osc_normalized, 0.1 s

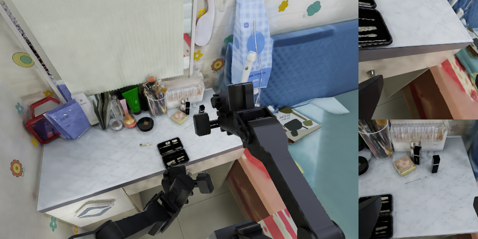R 351 -235 268, 75 0 -67, 0 -100 0, 86. L 259 -143 59, 61 -61 -50, -34 -78 53, 86. Camera 7 -15 747, 60 -16 -79, -26 -97 0

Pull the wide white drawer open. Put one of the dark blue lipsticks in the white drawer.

[0.000, 0.000, 0.000, 0.000, 0.000, 0.000, -1.00, 0.025, -0.016, -0.087, -0.055, 0.032, 0.047, -1.00]
